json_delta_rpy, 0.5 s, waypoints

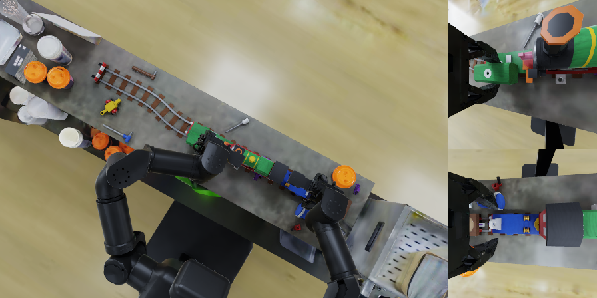R 513 -214 70, 0 0 -100, 100 7 0, 81. L 448 245 65, -3 26 -96, -100 -6 1, 52. Camera 389 102 1438, 6 4 -100, 52 -85 0

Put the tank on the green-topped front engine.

{"right": {"position": {"x": 0.1, "y": -0.1, "z": -0.1}, "grip": 0.87}, "left": {"position": {"x": 13.7, "y": 0.7, "z": -0.5}, "rotation": {"roll": 0.1, "pitch": -1.0, "yaw": 0.0}, "grip": 0.11}}
